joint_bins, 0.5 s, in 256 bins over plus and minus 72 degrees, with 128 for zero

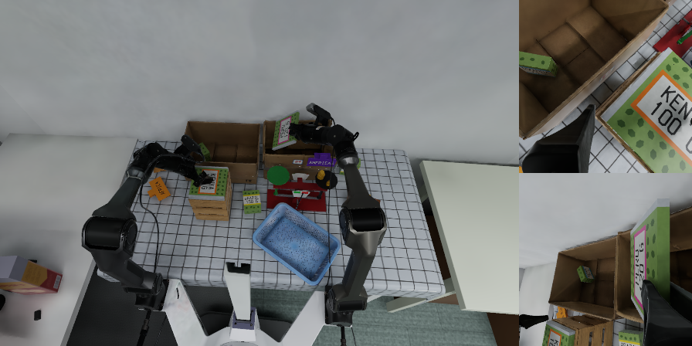R joints 10 111 -105 38 48 -2, 517 -127 264, 57 54 -62, 11 -79 -60, 10. L joints 0 90 -71 -35 57 57, 368 190 197, 32 -46 -82, -70 -71 12, 100. Camera -155 -40 1026, 54 3 -84, 7 -100 2

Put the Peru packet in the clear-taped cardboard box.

130 164 94 117 150 132 0 128 128 128 128 128 128 254
